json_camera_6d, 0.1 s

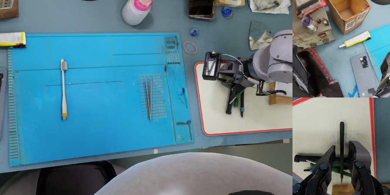R 224 -50 979, -36 16 92, 19 -95 24, 21. L -356 -108 574, -1 -67 74, 92 29 28, 121. Camera 852, 33 -16 -93
{"right": {"position": [0.224, -0.050, 0.979], "rotation": [-0.916, -0.256, -0.309, 0.187, -0.953, 0.237], "gripper": 0.021}, "left": {"position": [-0.356, -0.108, 0.574], "rotation": [0.399, -0.681, -0.614, 0.917, 0.286, 0.279], "gripper": 0.121}}

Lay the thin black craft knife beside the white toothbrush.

{"right": {"position": [0.222, -0.051, 0.982], "rotation": [-0.915, -0.257, -0.310, 0.190, -0.955, 0.230], "gripper": 0.015}, "left": {"position": [-0.356, -0.108, 0.574], "rotation": [0.399, -0.681, -0.614, 0.917, 0.286, 0.279], "gripper": 0.121}}
